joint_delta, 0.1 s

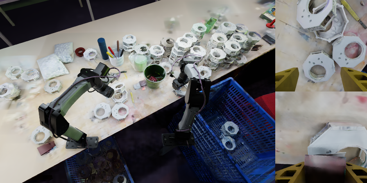R joints -8 113 86 -63 0 -39, 368 -360 72, 2 0 -100, 52 -85 1, 43. L joints -31 88 82 -70 1 2, 273 146 190, 21 -14 -97, -55 -84 0, 59. Camera -183 -30 979, 50 -2 -87, -4 -100 1

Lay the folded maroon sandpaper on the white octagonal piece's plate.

R499523479529503494497 L500500500500500500501
